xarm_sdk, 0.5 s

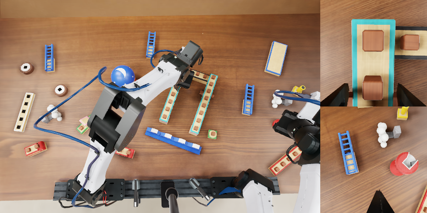R 202 -364 193, 50 -27 -82, -47 -89 1, 0. L 415 -58 42, 33 -13 -94, -36 -93 0, 47. Camera 61 29 780, 30 -1 -95, -2 -100 0
right.set_servo_cartesian([201.9, -363.7, 192.6, 179.5, -34.9, -27.4])
right.set_gripper_position(0)
left.set_servo_cartesian([414.8, -58.2, 41.8, 179.8, -20.6, -21.2])
left.set_gripper_position(431)

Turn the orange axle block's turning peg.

right.set_servo_cartesian([201.8, -363.5, 192.6, 179.5, -34.9, -27.4])
left.set_servo_cartesian([408.5, -55.2, 38.6, 180.6, -19.9, -21.0])
left.set_gripper_position(439)
